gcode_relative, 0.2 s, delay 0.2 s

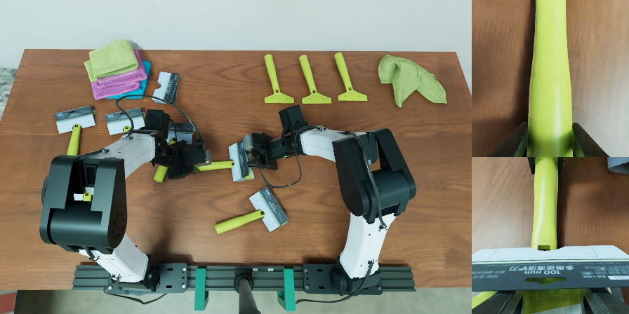R 334 -2 27, -10 84 -53, 99 10 -2, 38. L 310 146 22, 5 -52 -86, -99 -10 0, 27. Camera 64 34 794, 34 -1 -94, 0 -100 1

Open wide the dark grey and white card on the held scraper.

T1 G91 G1 X0.0 Y5.3 Z-10.5 A-1.5 B-0.1 C0.3 S45.8
T2 G91 G1 X-0.8 Y-1.3 Z-2.0 A-5.1 B-0.4 C0.3 S0.0
